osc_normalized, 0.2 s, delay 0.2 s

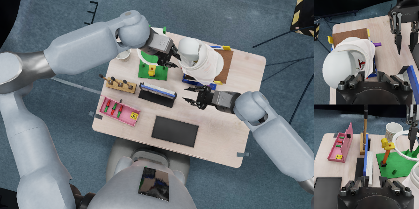R 386 -55 226, 4 64 -77, 100 0 5, 33. L 496 8 264, 1 -54 -84, -99 14 -10, 28. Camera 273 36 1138, 4 1 -100, 26 -97 0

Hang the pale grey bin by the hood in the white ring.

[-0.005, -0.025, -0.010, 0.029, 0.032, -0.045, 0.34, 0.006, -0.027, -0.011, 0.031, -0.007, -0.012, 0.45]
